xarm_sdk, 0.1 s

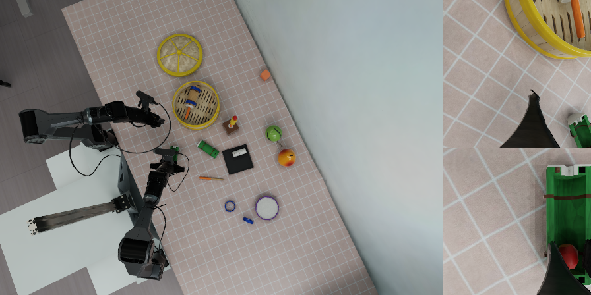R 233 73 36, 17 29 -94, 86 -52 0, 25. L 266 257 129, 42 -7 -91, 52 -80 30, 48. Camera 407 -88 1199, 5 11 -99, 91 -42 0
right.set_servo_cartesian([232.6, 73.3, 35.8, -179.8, -20.0, 58.8])
right.set_gripper_position(212)
left.set_servo_cartesian([266.3, 257.0, 128.5, 161.7, -17.3, 38.5])
left.set_gripper_position(413)

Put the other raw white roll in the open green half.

right.set_servo_cartesian([231.5, 69.4, 42.9, -179.8, -19.8, 58.6])
right.set_gripper_position(200)
left.set_servo_cartesian([266.2, 256.8, 128.4, 161.7, -17.3, 38.6])
left.set_gripper_position(415)
